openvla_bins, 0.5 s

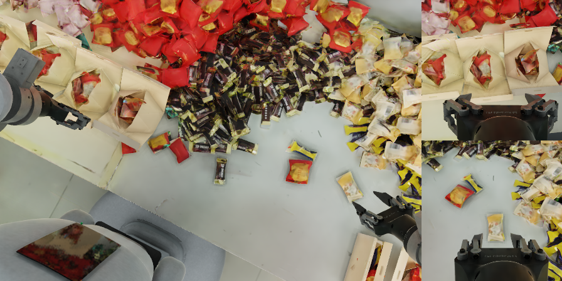R 357 134 886, -20 -29 94, 91 -41 7, 54. L -310 -73 857, 12 -3 99, 84 53 -9, 102. Camera 960, 0 -15 -99

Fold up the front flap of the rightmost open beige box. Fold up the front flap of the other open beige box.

126 124 141 128 129 128 131 139 144 130 116 119 114 255
